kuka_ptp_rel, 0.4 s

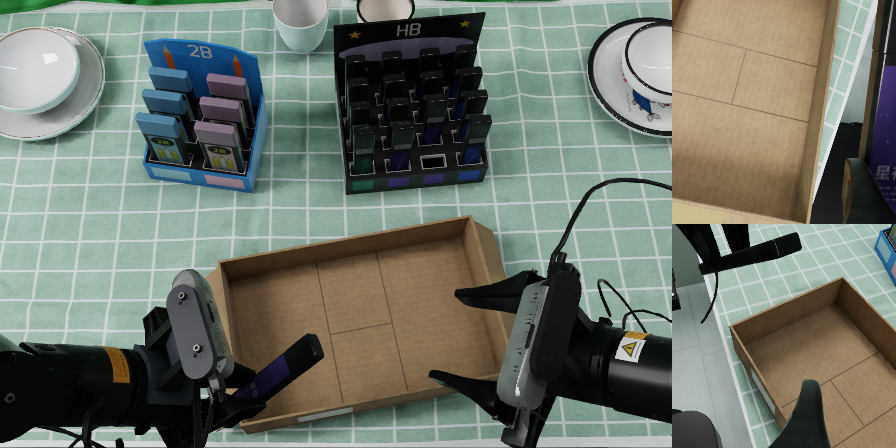R joints 18 49 -41 50 55 -73, 161 -96 250, 30 76 -57, 94 -33 7, 64. L joints -35 53 -43 -34 56 42, 123 87 200, 11 -64 -76, -92 -36 17, 22. Camera 4 -2 851, 39 2 -92, 1 -100 -1

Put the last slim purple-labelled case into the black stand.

R: PTP_REL {A1 -1.03, A2 -6.41, A3 4.91, A4 11.48, A5 2.86, A6 -17.57}
R: GRIP(64.8)
L: PTP_REL {A1 0.44, A2 0.64, A3 2.40, A4 -10.95, A5 -2.61, A6 22.96}
L: GRIP(0.0)
